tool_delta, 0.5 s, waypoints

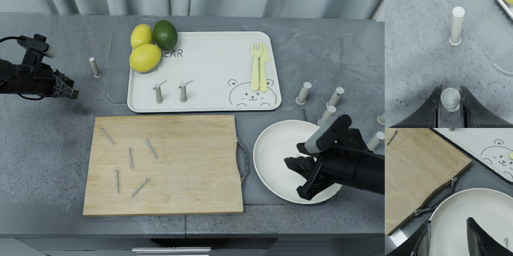R 186 569 278, -54 67 51, 68 -1 73, 31. L -296 641 502, 31 79 54, 89 -4 -45, 13. Camera 705, 0 86 51, 100 1 0

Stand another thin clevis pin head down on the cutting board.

R500500500500500500501 L536709511520469472487
